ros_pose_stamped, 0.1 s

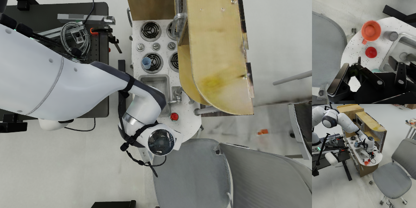R 590 -344 84, 0 1 -100, -42 91 1, 75. Camera 574 -288 781, 1 11 -99, 100 -1 1
pose: {position: {x: 0.5896, y: -0.3439, z: 0.0838}, orientation: {x: -0.214, y: 0.977, z: 0.004, w: 0.002}}
gripper: {position: 0.0754}

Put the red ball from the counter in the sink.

pose: {position: {x: 0.5921, y: -0.3441, z: 0.0699}, orientation: {x: -0.236, y: 0.972, z: 0.004, w: 0.002}}
gripper: {position: 0.0759}
